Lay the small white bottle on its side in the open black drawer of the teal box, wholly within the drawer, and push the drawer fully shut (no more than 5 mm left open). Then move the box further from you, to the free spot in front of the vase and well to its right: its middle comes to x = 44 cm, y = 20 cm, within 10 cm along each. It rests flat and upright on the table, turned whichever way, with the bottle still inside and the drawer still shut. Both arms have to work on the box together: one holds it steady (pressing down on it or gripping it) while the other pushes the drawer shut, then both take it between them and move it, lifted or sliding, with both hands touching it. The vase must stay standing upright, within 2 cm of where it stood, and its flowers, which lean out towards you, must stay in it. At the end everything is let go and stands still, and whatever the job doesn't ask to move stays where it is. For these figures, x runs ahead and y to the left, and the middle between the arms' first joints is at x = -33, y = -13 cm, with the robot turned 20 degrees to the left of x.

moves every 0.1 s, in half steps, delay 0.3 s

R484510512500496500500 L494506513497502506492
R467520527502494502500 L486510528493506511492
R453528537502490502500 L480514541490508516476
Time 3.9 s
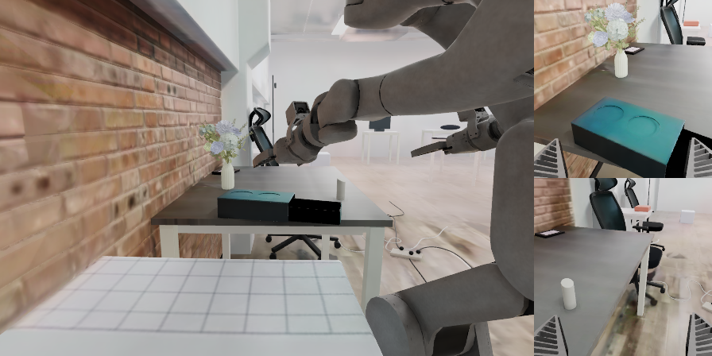C511 R633529518475534590596498528119e658481357 L506531478471537588595502531119e552478322

R448530544502490502500 L476512548489510520482
R444530546504490501500 L475510552491510519491
R464518531504492501500 L485502534496508513500
R464518529502492502500 L484506532494508513483
R455524537502492502500 L479514537488508518483
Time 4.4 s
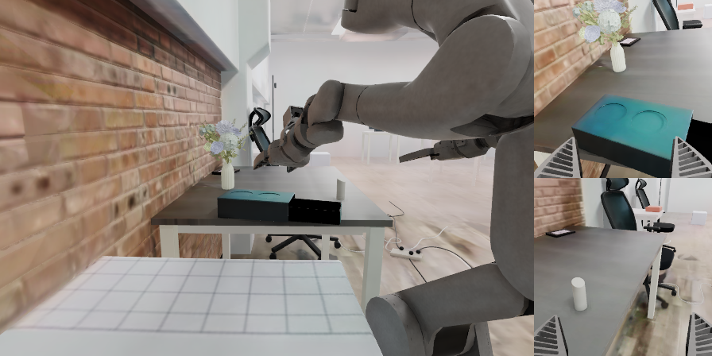C511 R624535525469533589594499533119e659493364 L502536485471541587596515525090e544489327

R446530544502490502500 L474516548489510520491
R466518531502492502500 L487508534493506511500
R466518531502492502500 L484508532494506513483
R455526537502492502500 L479514539490508518483
R444528544504490501500 L476516548489510520490
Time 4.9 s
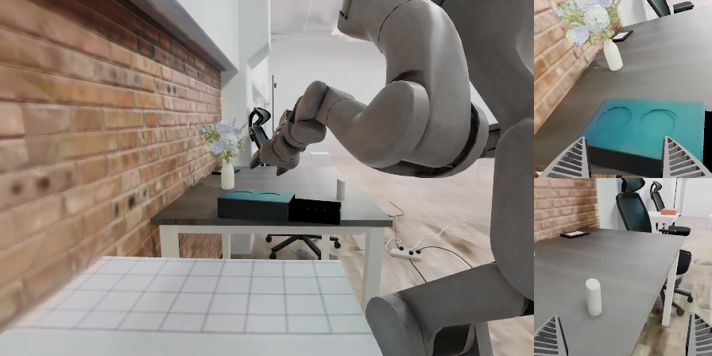C511 R613541533462531587592499540119e659505374 L498538494472544586594528517072e530501337

R466514531504492501500 L484508532494506513500
R468514533504494501500 L482506533494506513483
R459524540504492501500 L479514537490508516483
R448530548504490501500 L474516548489510520491
R469514535504494501500 L482508531494506513500
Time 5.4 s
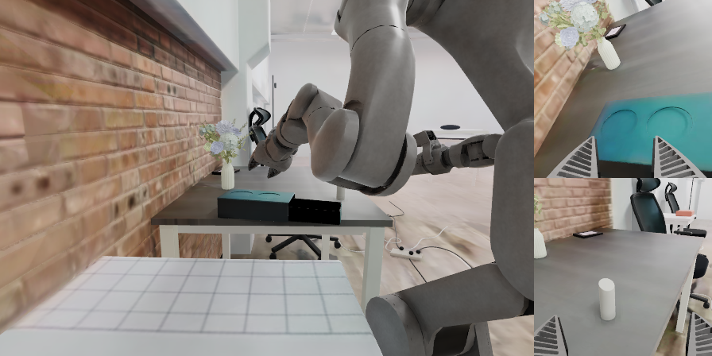C511 R604547541456529585589500546119e658513384 L494541502471546584591541509050e517507348

R472516534502496502500 L480506531494506513483
R465530541502494502500 L477514538490508516483
R460534546502494502500 L474514544488510518491
R472520534 L478504531492506513500
R480514529504496499500 L482502527494504513483
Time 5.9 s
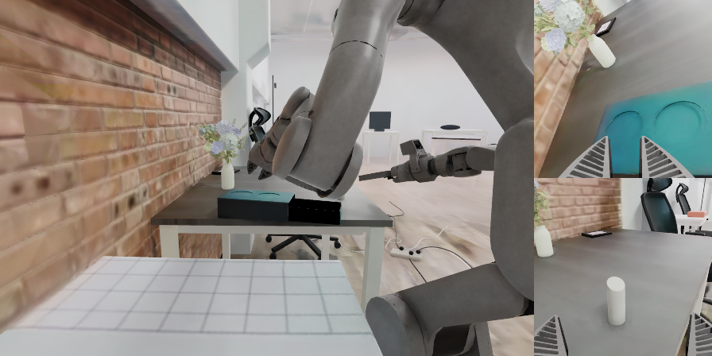C511 R596555549451528583586501551119e656519394 L490545510471549582586552499022e505508359

R482518527 L483506525495504511483
R481518525 L483506523495504511495
R485512522502498502500 L486504518495504509500
R489508520 L488502516497504506500
R490506516 L490502512497502505500
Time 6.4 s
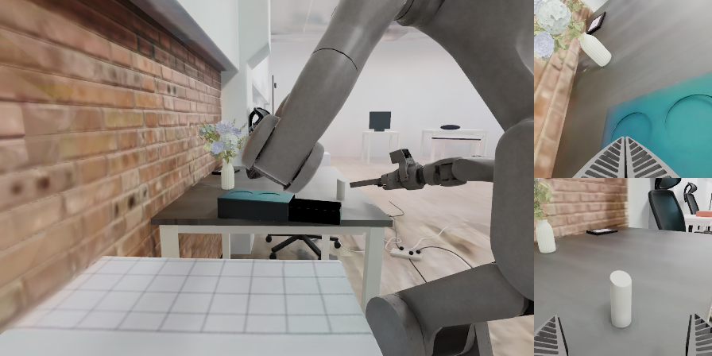C511 R590562556449527582585500553119e653524404 L486548517470551581579560491000e496507369

R490504512 L495502511497502505500
R489502510 L493502509
R491502509 L491502507499500504500e501504510
R493502509502498500500 L493502507
R493504509 L497504508498502502500
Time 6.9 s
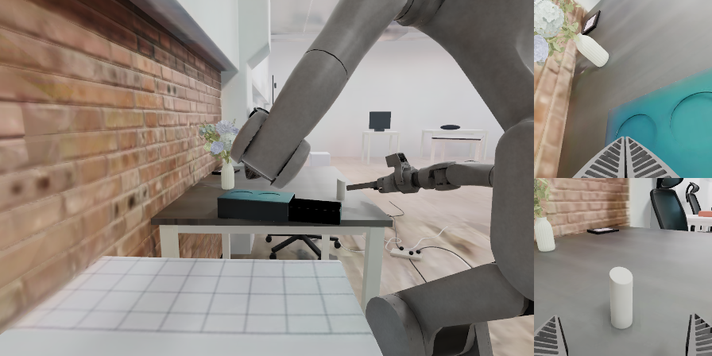C511 R588565560448526581584500554119e652525408 L484549520470552580576563487000e492505374

R493500507 L497502506
R494498503 L497498505
R496496501
R496498501
R496498501
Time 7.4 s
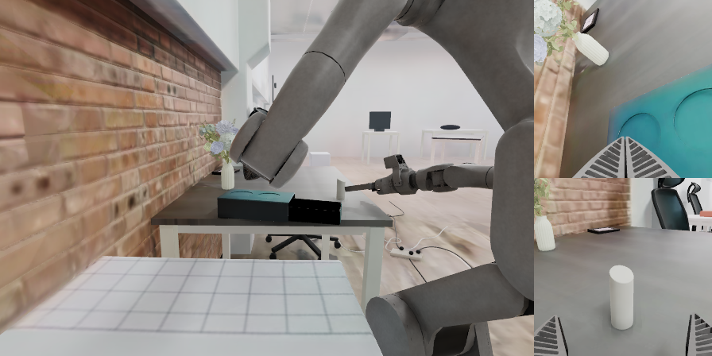C511 R587566561448526581584500554119e651526410 L483550521470553579575565486000e491506376

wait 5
R492504513500500500492
R484508527500500500492
R472512546500500502479
R464514560500500502484
R472506546500500500493
R472504548500500500485
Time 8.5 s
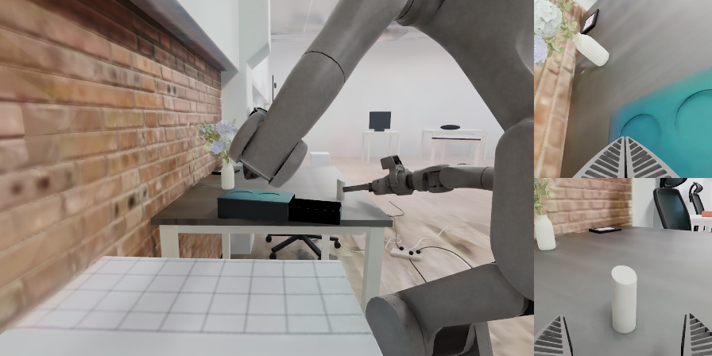C511 R585567564447526581584500555110e650526412 L483549522470553579575565486000e491506376

R467516553500502500484
R476512542500502500493
R482500531500500502491
R485502526500500502490
R490502516500500500460
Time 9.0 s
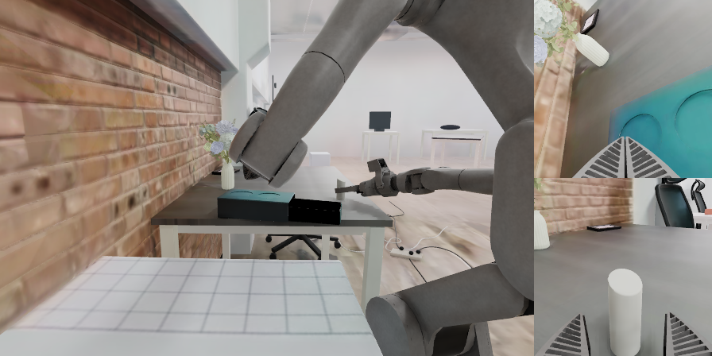C511 R577572575447526581584500555075e643528425 L483549522470553579575565486000e491506376

R495498505500500500460
R500500502500500500460
R500500500500500500468
R500500500500500500469
R500500500500500500469
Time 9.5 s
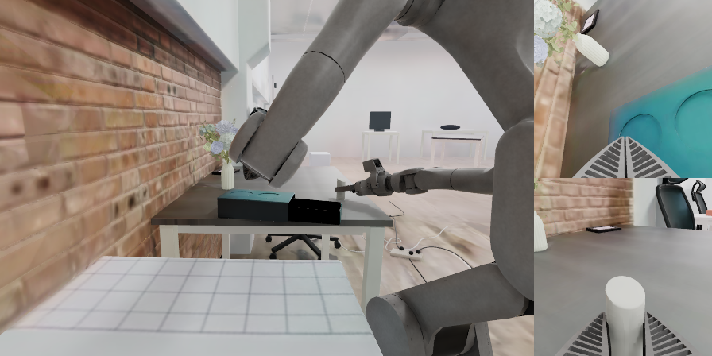C511 R574572580447526581584500555032e641528430 L483549522470553579575565486000e491506376

hold
R500484500
R500468500
R505452493504490487490
R510444486509482475490
R512440484512478468490
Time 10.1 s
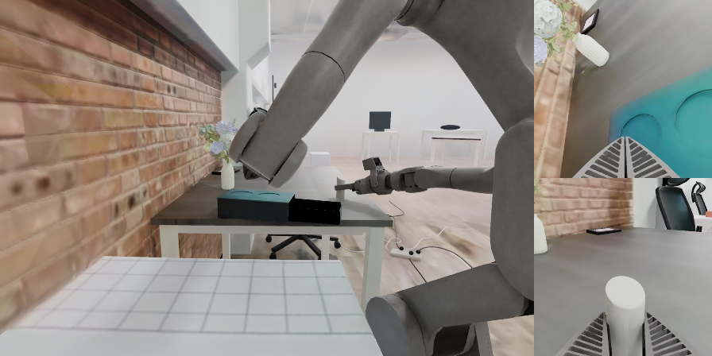C511 R574569581447525581584500555032e642528431 L483549522470553579575565486000e491506376

R512446484512478468490
R509470491505486479490
R506492497501496492490
hold
hold
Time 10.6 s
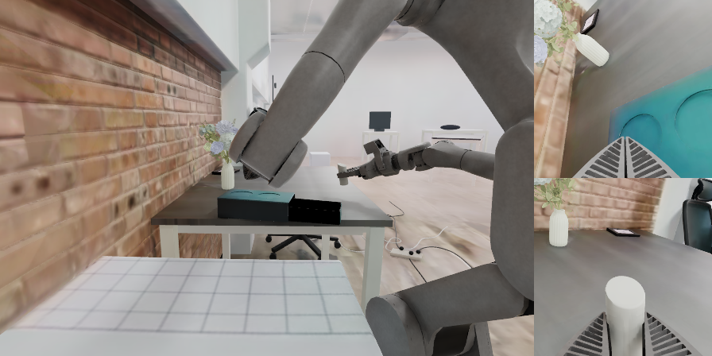C511 R575555578441531575572479566032e651528432 L483549522470553579575565486000e491506376

hold
R494500489503496494490
R487498480504490487490
R479496463507484479490
R471494454510480472490
R468492448512478470490
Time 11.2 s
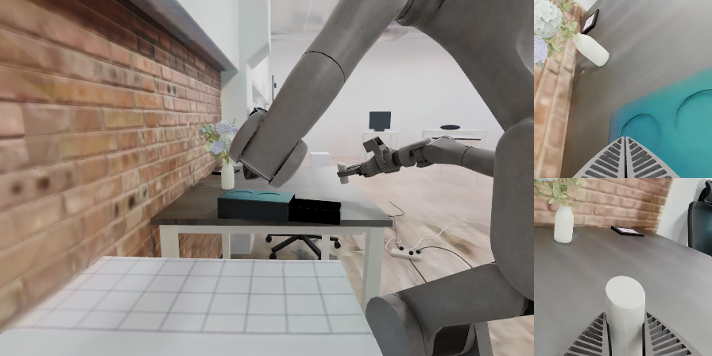C511 R575554577441532574570476567032e653528433 L483549522470553579575565486000e491506376

R471492450512476468490
R471490454512476468490
R472488456512478468490
R472490456512478470490
R472490457512478470490 Le510508499
